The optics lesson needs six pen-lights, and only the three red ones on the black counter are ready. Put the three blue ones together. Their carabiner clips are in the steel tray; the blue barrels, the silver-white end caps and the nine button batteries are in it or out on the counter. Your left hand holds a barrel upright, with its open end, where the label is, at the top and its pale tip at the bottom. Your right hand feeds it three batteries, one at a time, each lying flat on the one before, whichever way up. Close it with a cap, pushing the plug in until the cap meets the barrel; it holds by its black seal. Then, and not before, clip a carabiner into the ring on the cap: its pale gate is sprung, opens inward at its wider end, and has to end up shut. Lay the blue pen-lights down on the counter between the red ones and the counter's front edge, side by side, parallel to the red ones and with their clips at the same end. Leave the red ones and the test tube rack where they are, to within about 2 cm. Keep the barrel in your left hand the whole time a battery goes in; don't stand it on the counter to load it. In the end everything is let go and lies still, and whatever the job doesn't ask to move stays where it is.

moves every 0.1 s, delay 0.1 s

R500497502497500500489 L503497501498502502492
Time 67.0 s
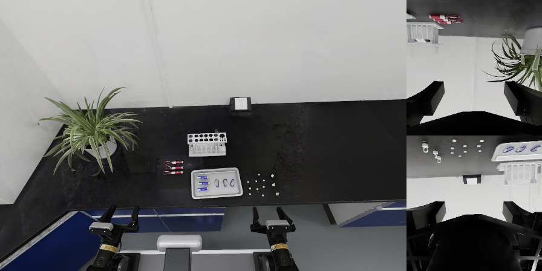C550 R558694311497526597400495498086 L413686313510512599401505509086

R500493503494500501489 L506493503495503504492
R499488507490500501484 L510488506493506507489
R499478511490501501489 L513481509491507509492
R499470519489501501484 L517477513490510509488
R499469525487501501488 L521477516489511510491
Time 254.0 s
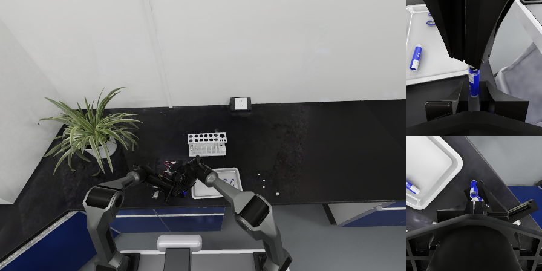C550 R470704340470595506436484425002 L468720337574565485484495401012

hold
R500504498
R501506497499500499498
R501506497
R501506496
R501506496
R501506496
R501506496
R501506496
R501505497
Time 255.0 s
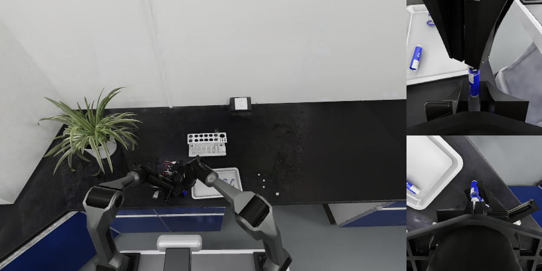C550 R470704340470595506436484425002 L468720337574565485484495401012

R500503498
R499502498
R499501499
hold
hold
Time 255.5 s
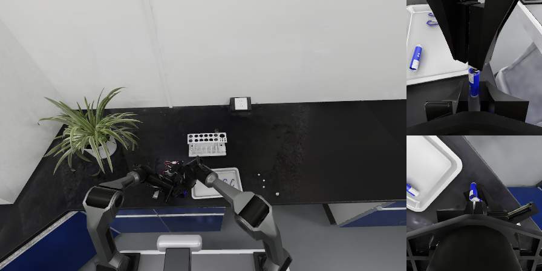C550 R470705339470595506436484425002 L468720337574565485484495401012

hold
R501504500
R501507500499501499498
R501508501
R501509501499500498498
R501510501498500498498
R500508500499500499498
R499507500501500499498
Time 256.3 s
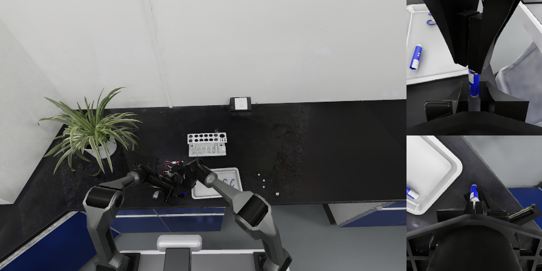C550 R470707339471595505435484426002 L468721338574566485484496401012

R499507500
R500507500
R501506500 L501499498
R501506500 L501498498
R501506500 L501498499
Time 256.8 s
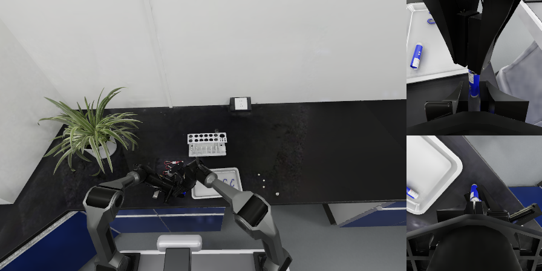C550 R470707340470595506435484426002 L468721338574566485484496401012

R501506500 L501499498
R501505500 L501499498
R501505500 L501498499
R501505500 L501498499
R501504500
hold
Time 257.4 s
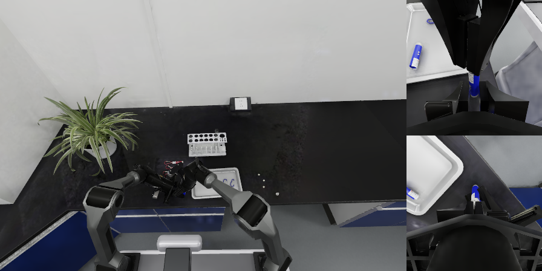C550 R470708340471596506435485426002 L468721338574566485484495401012

hold
R500506500
R499509500
R498511500499500501498
R499508500
R499510499 L501498499
R498512499 L501497499
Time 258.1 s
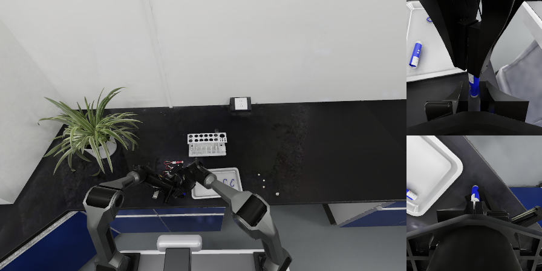C550 R469710340471595507435485426002 L468722338573567485484495401012

R498514499 L502497499
R498515499 L502496499
R499515499 L502496498
R499514499 L503496498
R500513499 L503496498
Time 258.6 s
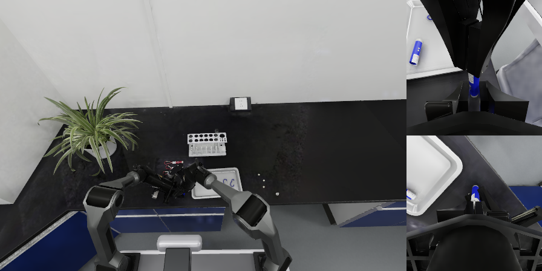C550 R469710340470595507435485425002 L467722338573567486485495401012

R500513499 L503496498
R500513499 L503496498
R500513499 L503497498
R500513499 L502497498
R500513499 L502497498
R501508499 L502497499
R502502499 L502497499
R503499499498500499514 L502497498
R503496498498500499510 L502497499
R503494499498500500519
R502495499499500500513 L498502502
R503488499500500501511 L497503504
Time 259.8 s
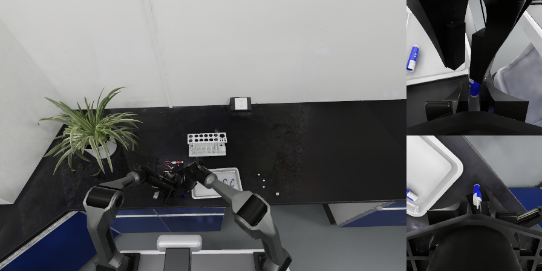C550 R470709339471595506435485426018 L468721336574565483483495402012

R503481498502500503505 L497504505
R509475495502501503500 L497505506
R514470491503501504500 L496507507501498503490
R519473494504499503500 L494511507501498504490
R522475499505498502500 L492514504500498505490
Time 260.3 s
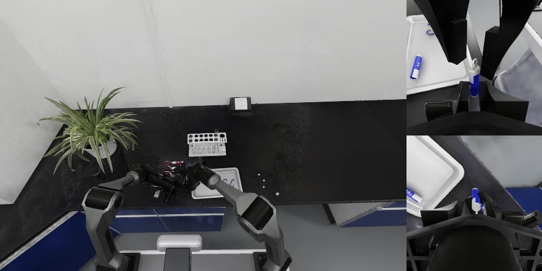C550 R473706338470595506435485426028 L470717337576562483482496402012

R528485511506495499500 L492514503500498505490
R532494520507492497500 L494512501499498504490
R536500525508489494505 L495509499
R538502526508488493505 L497505498
R533501522507489494500 L498503498
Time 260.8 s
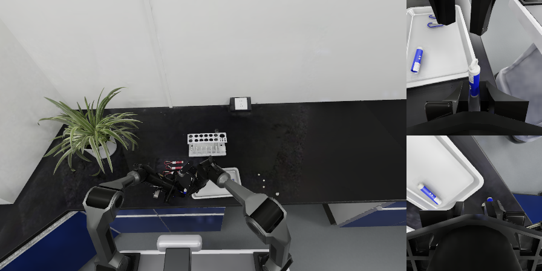C550 R485705341474596509441492419032 L469720338574565485483496401012

R533503522506489494508
R535505522506488494507
R536507521505488493500
R539510520504488492508
R540511519503487492508
